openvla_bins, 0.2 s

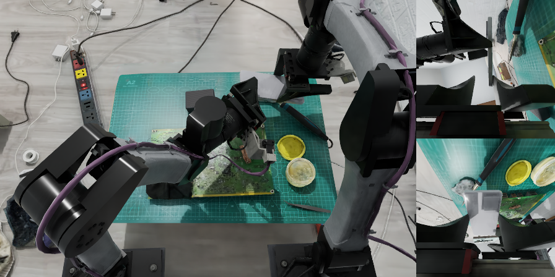R 178 -127 707, -4 45 89, 0 89 -45, 72. L 99 -114 672, 74 -51 43, -23 41 88, 45. Camera 721, -2 -42 -91

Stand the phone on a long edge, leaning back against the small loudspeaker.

128 128 128 128 128 128 92 132 126 131 129 127 128 130
